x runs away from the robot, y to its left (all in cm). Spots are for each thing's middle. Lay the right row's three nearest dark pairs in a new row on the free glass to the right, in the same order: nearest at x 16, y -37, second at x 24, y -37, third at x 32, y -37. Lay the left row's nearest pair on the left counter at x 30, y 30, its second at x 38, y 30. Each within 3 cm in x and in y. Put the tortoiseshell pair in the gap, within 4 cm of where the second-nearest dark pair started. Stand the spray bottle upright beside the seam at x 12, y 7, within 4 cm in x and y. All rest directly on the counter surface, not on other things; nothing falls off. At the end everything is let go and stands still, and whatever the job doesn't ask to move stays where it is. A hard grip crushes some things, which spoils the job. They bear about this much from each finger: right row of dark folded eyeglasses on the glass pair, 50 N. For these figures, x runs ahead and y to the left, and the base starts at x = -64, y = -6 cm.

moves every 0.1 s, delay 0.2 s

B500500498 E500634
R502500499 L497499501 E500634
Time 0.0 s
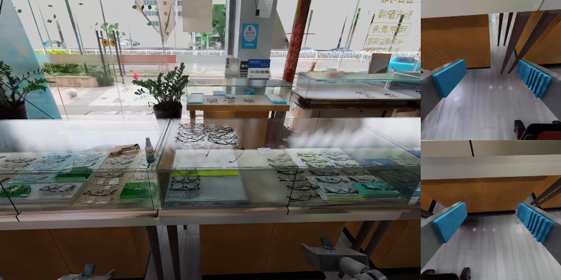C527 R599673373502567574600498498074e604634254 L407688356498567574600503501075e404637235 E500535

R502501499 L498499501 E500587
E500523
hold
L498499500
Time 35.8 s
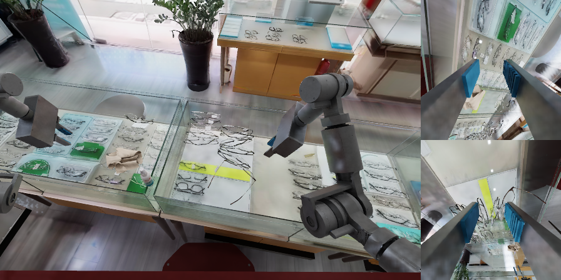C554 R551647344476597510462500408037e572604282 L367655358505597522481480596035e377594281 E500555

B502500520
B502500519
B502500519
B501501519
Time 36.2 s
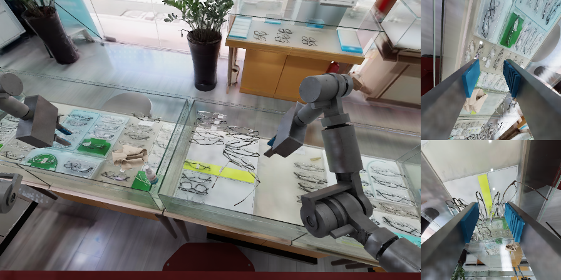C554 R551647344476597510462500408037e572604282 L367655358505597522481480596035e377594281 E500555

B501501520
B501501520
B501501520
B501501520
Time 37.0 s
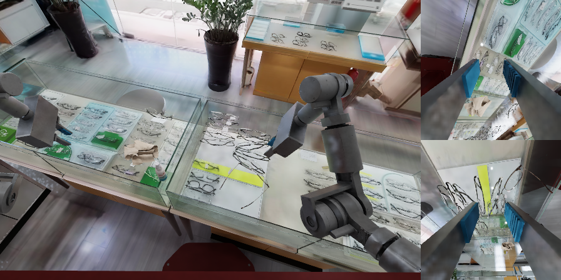C554 R551647344476597510462500408037e572604282 L367655358505597522481480596035e377594281 E500555

B501501520
B501501520
B501501519
B501501519
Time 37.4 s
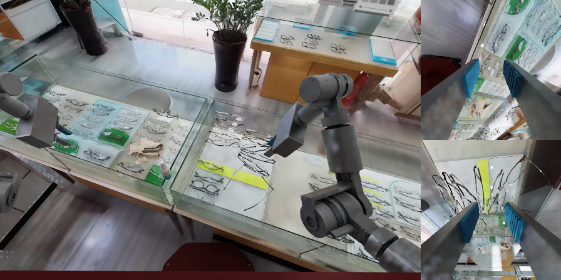C554 R552648349476597510462500408037e573606287 L368656363505597522482480596035e377596286 E500555

B501500520
B501500520
B502500520
B501500514
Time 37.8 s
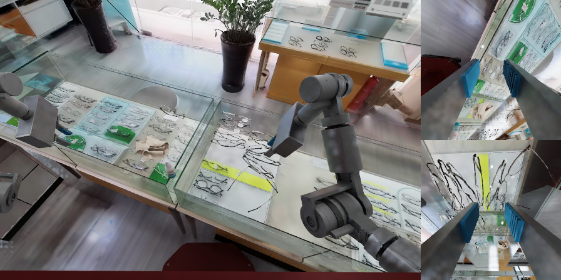C554 R552648349476597510462500408037e573606287 L368656363505597522482480596035e377596286 E500555

B501500508
hold
hold
hold
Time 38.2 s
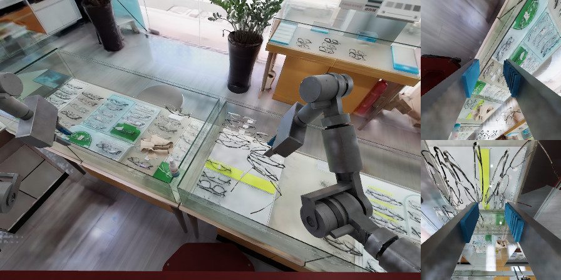C554 R553648349476597510461500408037e573606286 L369656365506597522482480596035e378596287 E500555

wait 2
R501510500500507500495
R502519500499515499495
R503522499498521498500
R502522499499524498500e504512487
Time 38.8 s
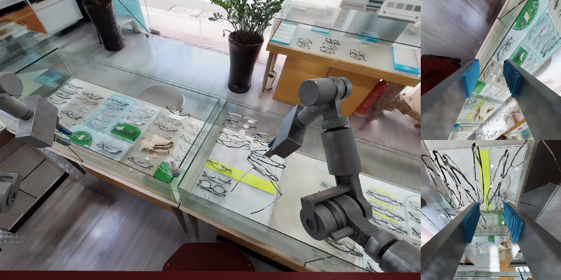C554 R554652349478597512450499413034e573608284 L369656365506597522483480596035e378596288 E500555

R501522498499518498500e509511489
R501522498499512498500
R500512499500507499500
R501503500
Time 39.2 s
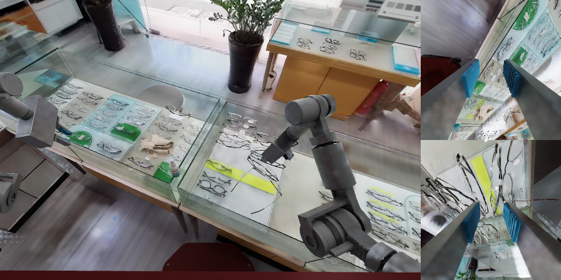C554 R555661348485598516427500432034e573612279 L369656365506597522483480596035e378596288 E500555

hold
hold
hold
R499508498499498500500
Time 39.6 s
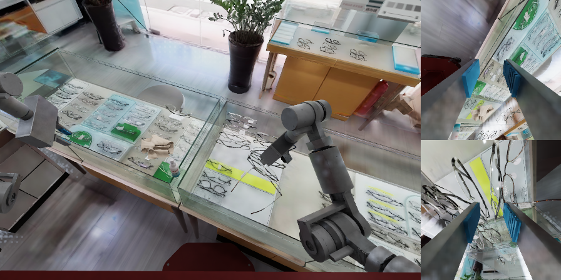C554 R555663348485598516426500433034e573613277 L369656365506597522483480596035e378596288 E500555

R498517496499497500500
R498523496
R498526497e513507494
R498520498e516505498
R500514498
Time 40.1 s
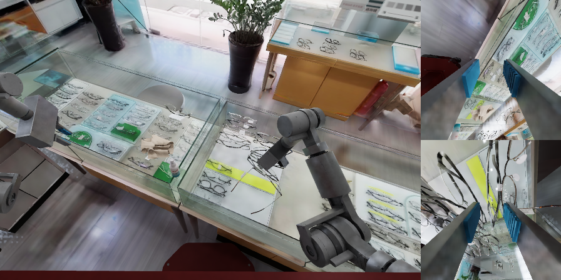C554 R553671347485598515428500431034e574615276 L369656365506597522483480596035e378596288 E500555

R500506499499500500495
R500501500499500500495
R500499500500500500490
R500499500500500500490
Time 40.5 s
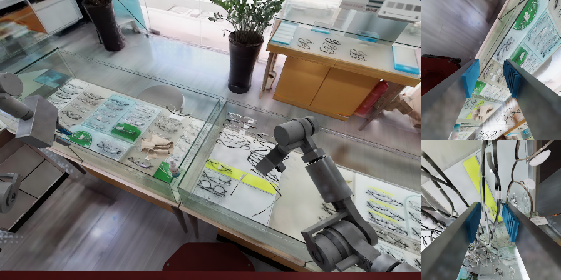C554 R553676346485598514428499431030e577616275 L369656365506597522483480596035e378596288 E500555

R500500500500500500490
R500500500500500500490
R500500500500500500490
R500499500500500500495
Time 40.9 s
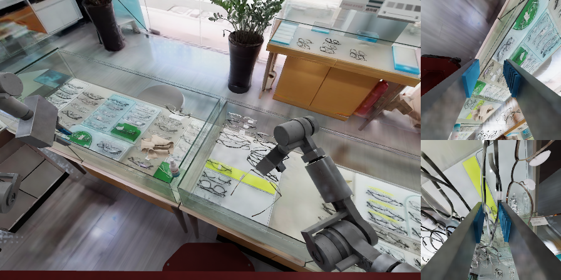C554 R553676346485598514428499431020e577616275 L369656365506597522483480596035e378596288 E500555

R500499500500500500495
R500500501501500500495
R500500500500500500505
hold
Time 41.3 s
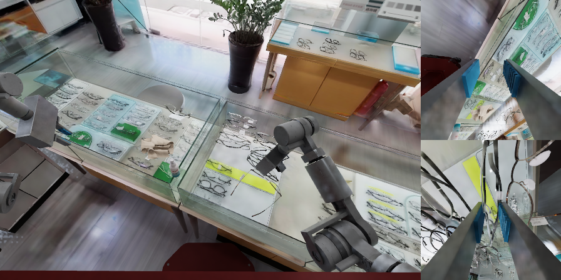C554 R553676346485598514428499431020e577616275 L369656365506597522483480596035e378596288 E500555

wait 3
R500488500
R500476500
R509464492500498500500
R517456483500497500500e517500503
R531474470501493500500e529510491
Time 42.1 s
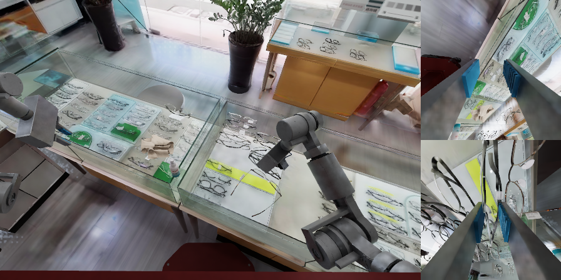C554 R554666344485598513429499430020e580616275 L369656365506597522483480596035e378596288 E500555

R543493460501488500500
R546500455499487499500
R545501455499486499500
R546501455500487500500
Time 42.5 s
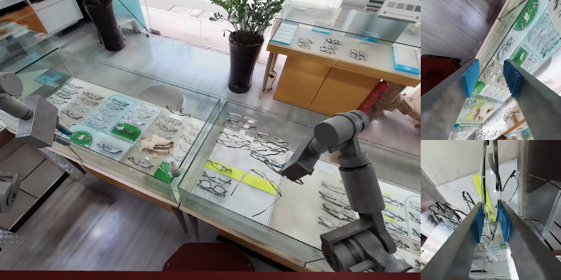C554 R570658330483598513441500419020e591621269 L369656365506597522483480596035e378596288 E500555

R546501455500487500500
R541514461500490500500
R535527466500493500500
R520533479499497500500
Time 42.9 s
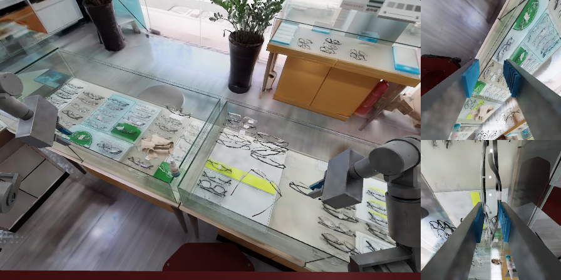C554 R589661311481598510458500409020e604626255 L369656365506597522483480596035e378596288 E500555

R506534494
R501523498
R500512500
R500506500
